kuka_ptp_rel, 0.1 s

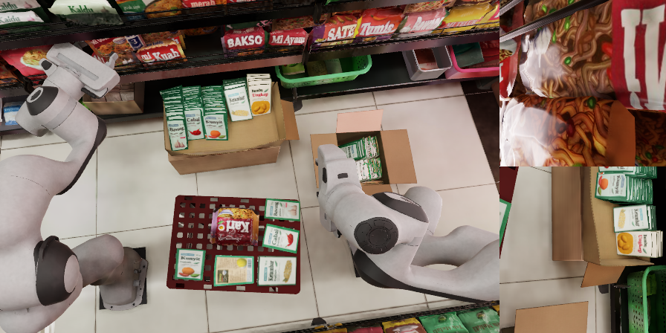R joints 55 -59 17 -149 -15 109 23, 139 -200 492, 56 7 -82, 82 0 57, 76. L joints 23 -19 -27 -133 -126 133 -9, 572 343 510, 77 -64 -1, 64 77 -2, 77. Camera -33 -3 1273, 28 -3 -96, -12 -99 0

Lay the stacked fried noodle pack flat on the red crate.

R: GRIP(77.0)
L: PTP_REL {A1 -0.02, A2 0.50, A3 -0.23, A4 0.51, A5 -0.14, A6 0.33, A7 0.22}
L: GRIP(78.0)
